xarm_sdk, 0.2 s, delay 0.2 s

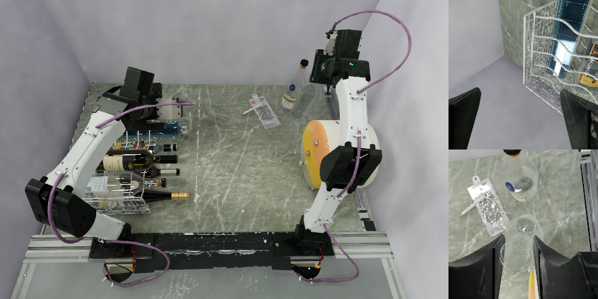R 491 -346 302, 79 -2 -62, -8 -99 -7, 29. L 376 239 274, 69 -1 -73, -73 -3 -69, 86. Camera -189 1 931, 52 -4 -85, -1 -100 4
right.set_servo_cartesian([491.4, -345.9, 302.0, -173.9, -51.6, -9.3])
right.set_gripper_position(281)
left.set_servo_cartesian([375.9, 238.5, 274.3, -136.7, -1.8, -89.1])
left.set_gripper_position(845)

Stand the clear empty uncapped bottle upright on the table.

right.set_servo_cartesian([495.5, -372.9, 266.9, -177.1, -44.3, -15.7])
right.set_gripper_position(0)
left.set_servo_cartesian([376.0, 241.2, 261.6, -139.1, 0.3, -88.7])
left.set_gripper_position(849)
